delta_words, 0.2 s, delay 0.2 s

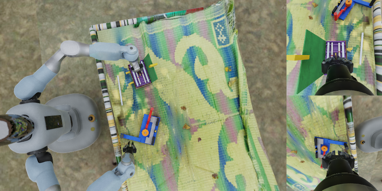R -89 1271 -222, 3 94 34, -100 0 9, 16. L -29 1325 297, 16 96 -22, -94 9 -33, 6. Camera 1429, 0 100 9, 100 0 0

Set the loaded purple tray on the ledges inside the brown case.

R tipaway 0 close 1 L left 2 down 8 near 2 tipnear 3 tipleft 2 close 6
